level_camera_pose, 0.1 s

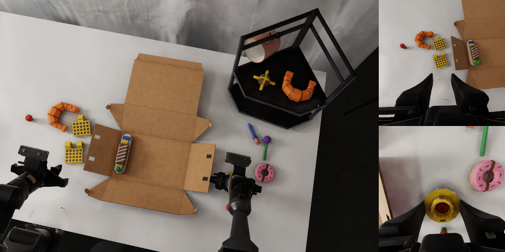R 147 1245 161, 4 98 17, 98 0 -21, 74. L -416 1110 193, 14 86 49, 96 0 -28, 44. Camera 1272, 0 96 28, 100 0 0
R537811290504598517598500479074 L396778298514586549596500472044

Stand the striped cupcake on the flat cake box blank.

R537805291504598518598500479033 L396778298514586548596500472043
